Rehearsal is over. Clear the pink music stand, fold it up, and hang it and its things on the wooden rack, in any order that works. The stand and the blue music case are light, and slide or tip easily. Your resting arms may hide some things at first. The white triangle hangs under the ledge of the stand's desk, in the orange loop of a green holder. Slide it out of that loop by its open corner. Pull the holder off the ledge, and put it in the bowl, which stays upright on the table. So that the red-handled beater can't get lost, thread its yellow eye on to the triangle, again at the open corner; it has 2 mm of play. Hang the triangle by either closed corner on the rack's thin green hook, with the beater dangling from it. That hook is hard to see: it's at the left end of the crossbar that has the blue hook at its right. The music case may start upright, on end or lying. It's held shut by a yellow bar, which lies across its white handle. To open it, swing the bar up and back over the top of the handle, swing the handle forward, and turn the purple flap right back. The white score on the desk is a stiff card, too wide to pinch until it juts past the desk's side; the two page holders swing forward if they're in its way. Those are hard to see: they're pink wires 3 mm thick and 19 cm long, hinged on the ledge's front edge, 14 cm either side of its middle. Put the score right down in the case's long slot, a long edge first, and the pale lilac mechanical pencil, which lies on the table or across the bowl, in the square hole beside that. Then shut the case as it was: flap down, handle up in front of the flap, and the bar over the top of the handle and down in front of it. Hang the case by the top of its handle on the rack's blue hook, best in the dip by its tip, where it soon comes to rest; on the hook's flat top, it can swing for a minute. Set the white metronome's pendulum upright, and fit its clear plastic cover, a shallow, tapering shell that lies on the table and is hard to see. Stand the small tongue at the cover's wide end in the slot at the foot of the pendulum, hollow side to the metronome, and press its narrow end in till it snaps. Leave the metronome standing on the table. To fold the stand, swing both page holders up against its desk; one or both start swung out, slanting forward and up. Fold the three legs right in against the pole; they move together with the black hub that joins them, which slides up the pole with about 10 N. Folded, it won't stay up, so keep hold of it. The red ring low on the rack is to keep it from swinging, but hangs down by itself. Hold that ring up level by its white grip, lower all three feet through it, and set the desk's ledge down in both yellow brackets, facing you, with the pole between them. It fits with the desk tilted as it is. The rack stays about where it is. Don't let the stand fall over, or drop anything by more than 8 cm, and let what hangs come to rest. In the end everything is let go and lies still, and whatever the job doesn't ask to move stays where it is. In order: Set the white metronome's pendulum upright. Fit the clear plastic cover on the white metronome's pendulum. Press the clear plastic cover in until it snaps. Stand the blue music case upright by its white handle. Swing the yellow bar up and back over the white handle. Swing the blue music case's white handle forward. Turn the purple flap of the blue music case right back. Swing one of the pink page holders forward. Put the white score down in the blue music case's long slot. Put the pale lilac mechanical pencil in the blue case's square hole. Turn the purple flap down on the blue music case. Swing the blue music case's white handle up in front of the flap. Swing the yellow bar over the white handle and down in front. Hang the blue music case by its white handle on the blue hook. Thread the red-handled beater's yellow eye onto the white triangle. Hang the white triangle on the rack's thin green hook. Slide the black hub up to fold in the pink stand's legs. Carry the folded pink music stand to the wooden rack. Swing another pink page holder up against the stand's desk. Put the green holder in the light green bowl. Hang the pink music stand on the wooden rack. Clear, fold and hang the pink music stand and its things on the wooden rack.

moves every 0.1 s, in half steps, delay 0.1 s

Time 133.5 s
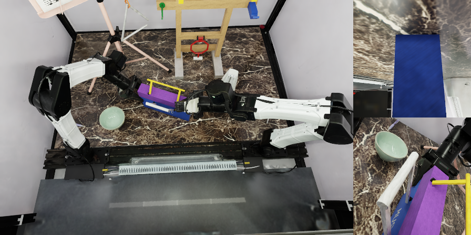C567 R497664334411538523498445583008 L460698360570566475534501594041

R538502501558468516492
R540502500561472516500
R542502501561474516500
R544502498562476514500
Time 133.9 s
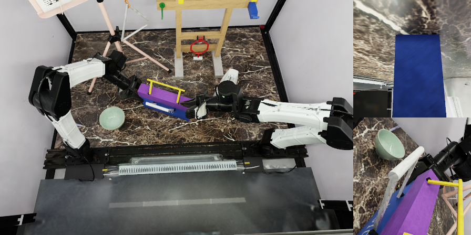C567 R503667336406528519492426567000 L460698360570566475534501594041

R546504499562478514500
R547510497563480512500
R549514498565482511500
R549520498564484508500
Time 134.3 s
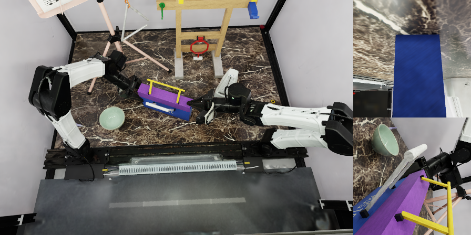C567 R509669337403518518491411544000 L460698360570566475534501594041

R546522499561486506500
R535516497550488504500
R527518496542492501500
R521520497534494498500
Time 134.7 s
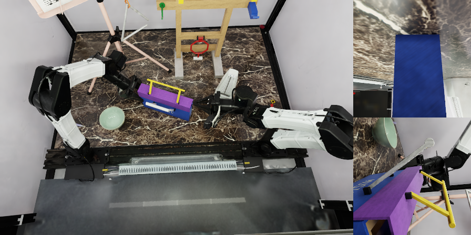C567 R515672338402512517491403521000 L460698360570566475534501594041

R520530499527496496500
R519536503519498493500
R518538502517498492500
R519536500514498493500
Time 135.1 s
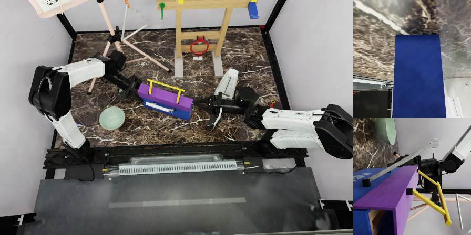C567 R516673339402510516491401508000 L460698360570566475534501594041

R519536500514498493500
R517536499512498493500
R516530498507498493500
R512526496503498495500
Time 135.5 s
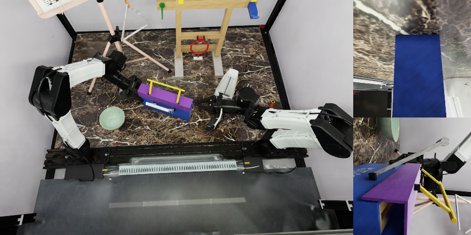C567 R517675340402510517490401501000 L460698360570566475534501594041

R512522496
R512522496
R512524496
R512526496499500494500
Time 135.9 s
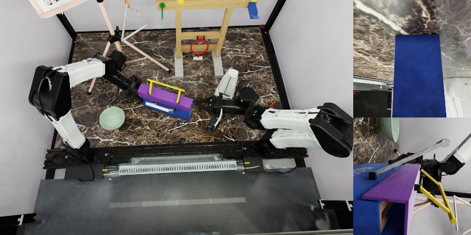C567 R518675340402510516490400499000 L460698360570566475534501594041

R509524497
R505514496
R503504499
hold
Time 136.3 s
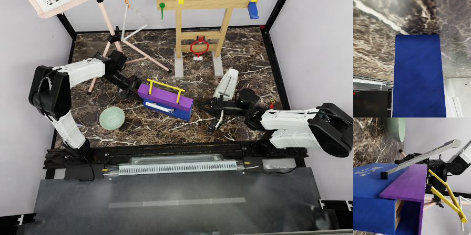C567 R519678339402512516488401500000 L460698360570566475534501594041

hold
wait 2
R487500501
R476502501
R465502503
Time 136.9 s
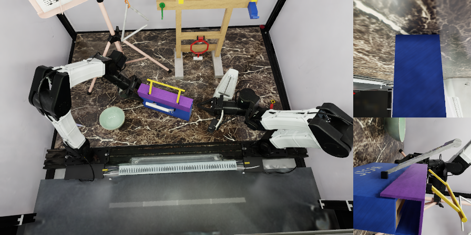C567 R519679339402512516487401500000 L460698360570566475534501594041

R457498508500504500500
R452482512504504505500
R449472517505506508500
R460470517505506508500
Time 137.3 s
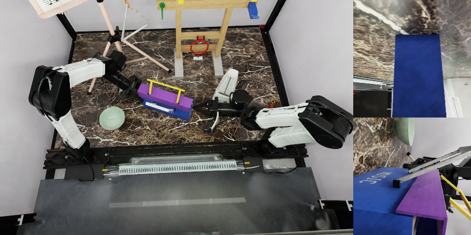C567 R515683339403517515484401502000 L460698360570567475534501594041

R474472514505506508500
R478462508503504507500
R476452504503504507500
R478442505503504507500
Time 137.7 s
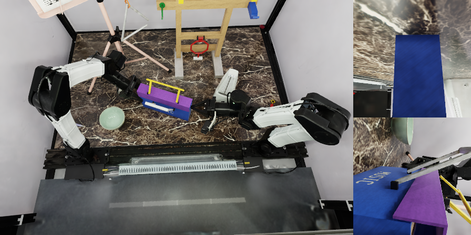C567 R513683339403516516484401502000 L459698360570567475533501594041

R480432506502502508500
R481426514505502510500
R485426519505502510500
R495450523
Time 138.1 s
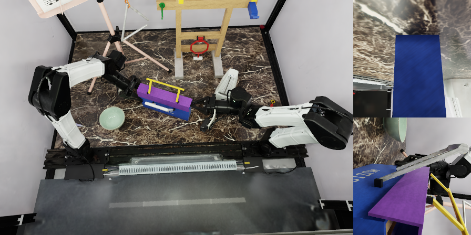C567 R512677340403515518485401500000 L459698360570567475533501594041

R497454527
R500450533501500506500
R501450539505500508500
R502452542505502508500
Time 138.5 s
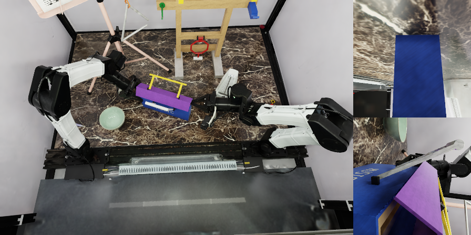C567 R512676342403517516483401503000 L459698360570567475533502595041

R503456543506502509500
R502466542507502507500
R501476543507502507500
R501488543507502504500
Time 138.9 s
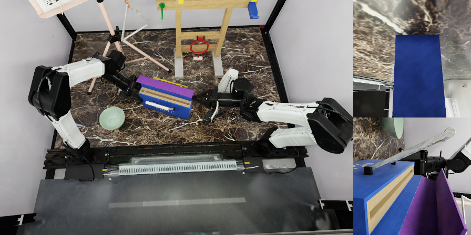C567 R514674346402516515485401503000 L459698361570567475532503595041

R501494543507504504500
R498490532507502504500
R494482517508500505500
R492478509507498504500
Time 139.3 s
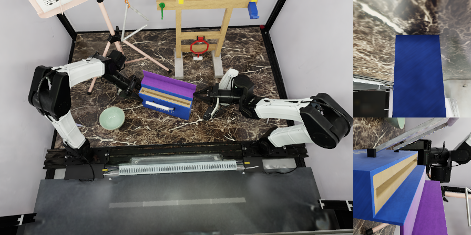C567 R516676351403516517485401503000 L459698361570567475532503595041

R490478508506500506500
R490478508504500505500
R490480508504500505500
R504480505
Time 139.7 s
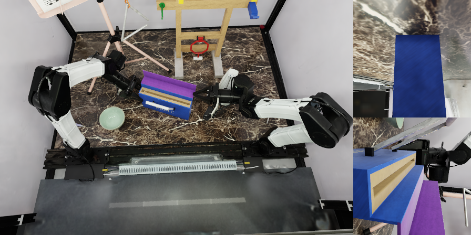C567 R515675351403514517486401501000 L459698361570567475532503595041

R516484501
R525492497
R522494495
R519504489
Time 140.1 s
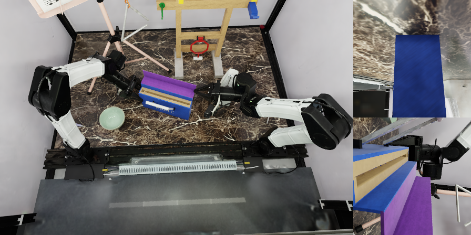C567 R517671353402511518489401499000 L459698361570567475532503595041

R520516484494498494500
R524520485494498494500
R529520485494500494500
R529526485493498493500
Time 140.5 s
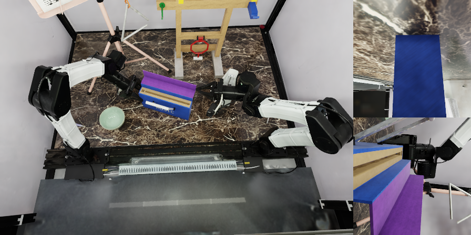C567 R519669352402509518490401497000 L459698361570567475532503595041

R521528485491498492500
R514528485491498492500
R510530485491498492500
R509530487493500493500
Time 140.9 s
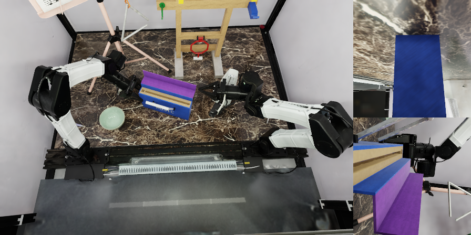C567 R521669352402510518489401497000 L459698361570567475532503595041

R508528488492500495500
R508526488493500496500
R507522490493500496500
R503512495
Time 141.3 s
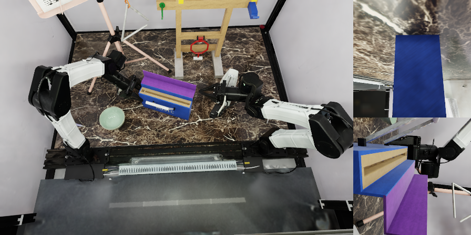C567 R521671351402512518488401499000 L459698361570567475532503595041

R501504498
hold
hold
hold
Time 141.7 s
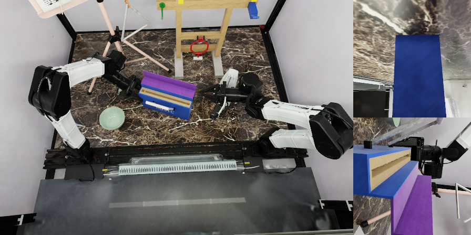C567 R522672351402513517487401500000 L459698361570567475532503595041

hold
L503500499500500500530
L503500499500500500530
L503500499500500500529
L511490502500500493500
L511486505500500488500
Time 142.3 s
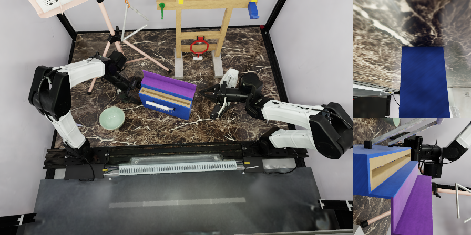C567 R522672351402513517487401500000 L458701360566571475532504595070

L513486506500500488500
L511486505500500488500
L492470512499500490500
L469454518500500493500
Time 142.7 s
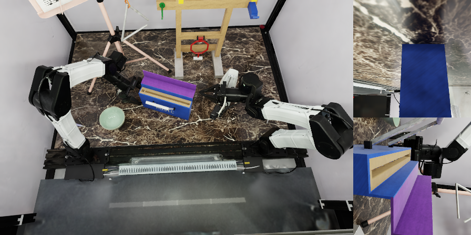C567 R522672351402513517487401500000 L458700360567569474532504595070

L452438523
L437428528
L442428524510502499500
L450428518517506504500
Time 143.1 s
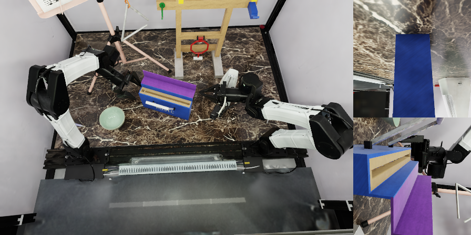C567 R522672351402513517487401500000 L453693364569568476532502595070

L468432517532508506500
L478432519546508510500
L482432524556508513500
L487430532562508514500
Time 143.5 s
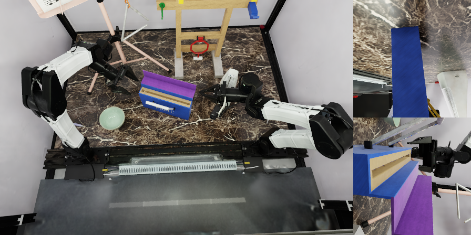C567 R522672351402513517487401500000 L449686366568571480535493594070

L492434538564508515500
L496438543566506516500
L498436547568506516500
L497428548571504515500
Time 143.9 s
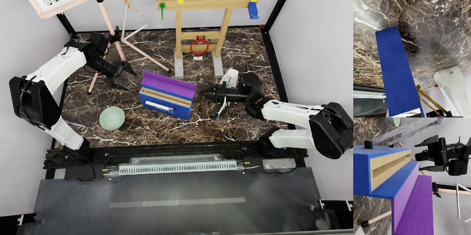C567 R522672351402513517487401501000 L448679369564577495540473588070

L497424548572504513500
L497424548571504512500
L497426548571504512500
L498428547570504514500
